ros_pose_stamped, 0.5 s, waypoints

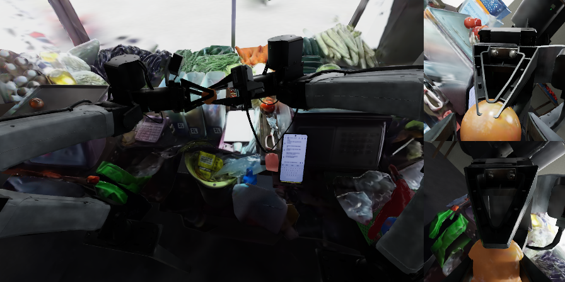R 296 82 369, -23 97 -10, 70 24 68, 31. L 295 96 369, 31 -95 -10, -64 -28 72, 54. Camera -77 3 651, 62 16 -77, 16 -98 -7
right_pose: {position: {x: 0.2963, y: 0.0821, z: 0.3685}, orientation: {x: -0.215, y: -0.710, z: -0.580, w: 0.337}}
right_gripper: {position: 0.0308}
left_pose: {position: {x: 0.2948, y: 0.0958, z: 0.3690}, orientation: {x: 0.721, y: -0.166, z: 0.347, w: 0.576}}
left_gripper: {position: 0.0542}

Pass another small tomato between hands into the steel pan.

right_pose: {position: {x: 0.3193, y: -0.0083, z: 0.3764}, orientation: {x: -0.353, y: -0.675, z: -0.578, w: 0.292}}
right_gripper: {position: 0.0286}
left_pose: {position: {x: 0.2821, y: 0.2103, z: 0.3733}, orientation: {x: 0.769, y: -0.083, z: 0.376, w: 0.510}}
left_gripper: {position: 0.0491}
